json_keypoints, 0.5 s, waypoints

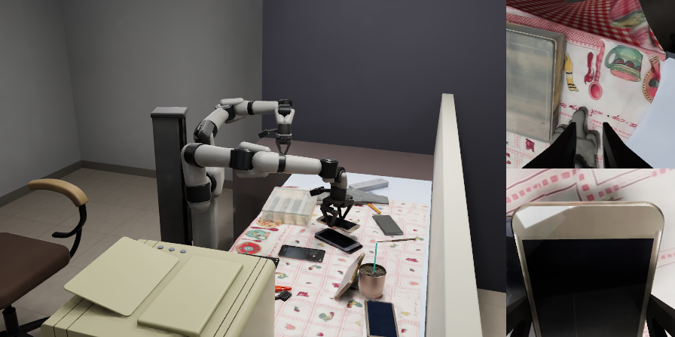R 531 -242 59, -1 -1 -100, 65 76 -2, 74. L 354 166 172, -1 -21 -98, 8 97 -21, 17. Base. Camera 264 -1808 829, -2 94 -34, 100 2 0
{"right": {"points": [532.4, -240.7, 179.3, 500.1, -278.2, 60.2, 561.5, -206.4, 58.5]}, "left": {"points": [355.9, 191.8, 288.8, 356.0, 184.3, 167.6, 353.0, 148.0, 175.5]}, "base": [0.0, 0.0, 0.000]}

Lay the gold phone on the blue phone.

{"right": {"points": [527.5, -268.6, 175.1, 497.0, -298.8, 55.9, 554.5, -241.6, 54.3]}, "left": {"points": [355.7, 191.8, 288.9, 356.0, 184.7, 167.6, 353.0, 147.5, 175.8]}}
